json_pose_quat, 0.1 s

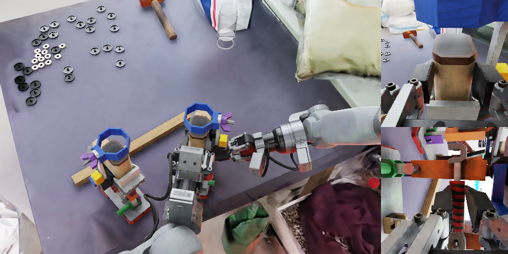R 535 -197 138, 30 92 -25, 13 22 97, 18. L 535 -164 261, 82 -55 -17, -56 -83 0, 42. Camera 107 52 1030, 50 -23 -84, -42 -91 0
{"right": {"position": [0.535, -0.197, 0.138], "rotation": [0.078, 0.146, 0.777, 0.607], "gripper": 0.018}, "left": {"position": [0.535, -0.164, 0.261], "rotation": [0.187, 0.731, -0.224, 0.617], "gripper": 0.042}}

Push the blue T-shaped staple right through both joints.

{"right": {"position": [0.537, -0.195, 0.138], "rotation": [0.079, 0.147, 0.780, 0.603], "gripper": 0.002}, "left": {"position": [0.536, -0.163, 0.261], "gripper": 0.029}}
